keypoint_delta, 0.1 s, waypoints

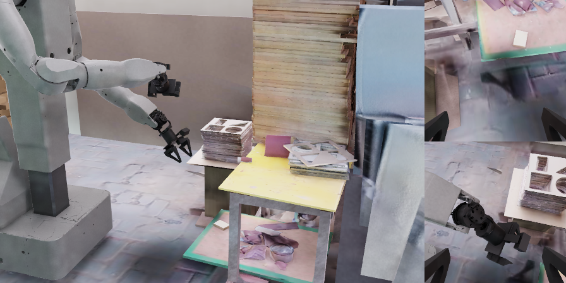R -197 536 2054, 8 63 77, 99 0 -11, 89. L -127 846 2103, 59 72 -36, -52 0 -86, 89. Base. Camera 1307, 0 34 94, 100 0 0

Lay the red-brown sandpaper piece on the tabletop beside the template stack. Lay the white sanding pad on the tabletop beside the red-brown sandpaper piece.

R499523500502500501502499499 L501522499501502506495502498
